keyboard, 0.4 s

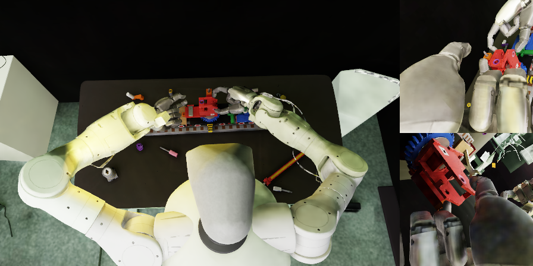R 53 1124 506, -81 58 -9, 12 1 -99, 52, tips -37 -65 203, -33 -125 202, -15 -76 99, 4 -80 92, 22 -87 79. L -70 999 465, 83 0 55, 9 99 -12, 26, tips -34 87 194, -32 120 193, -12 79 97, 5 80 91, 24 86 80. Camera 1301, -1 95 32, 100 1 0

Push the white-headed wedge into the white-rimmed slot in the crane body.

R> d5 r1 w1 z3 L> z2
